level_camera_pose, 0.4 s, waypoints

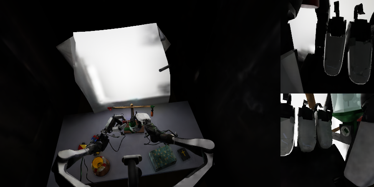R -77 973 532, -92 40 -2, 3 1 -100, 45, tips 43 102 67, 45 31 75, 27 72 3, 40 72 -13, 54 69 -27. L -132 922 531, 87 -50 0, 0 0 100, 19, tips 29 -85 66, 28 -39 68, 28 -67 7, 43 -64 -4, 59 -60 -15. Camera 1175, -2 76 65, 100 3 0
R481743383408540498503501400045t500500500i500500500m500500500r500500500l500500500 L467730383587450500500500600019t500500500i500500500m500500500r500500500l500500500

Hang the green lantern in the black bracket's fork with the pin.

R481743383408540498503502400027 L471730383586450500500500600000
